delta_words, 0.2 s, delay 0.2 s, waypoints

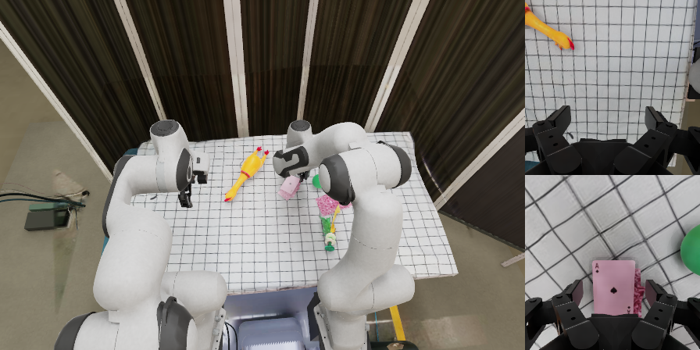R 132 1165 748, 0 100 -1, 86 -1 -51, 72. L -242 912 517, 0 100 0, 3 0 -100, 85. Camera 1210, 0 84 54, 100 0 0

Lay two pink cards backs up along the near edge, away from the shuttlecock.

R right 1 down 21 away 4 tipaway 0 open 1
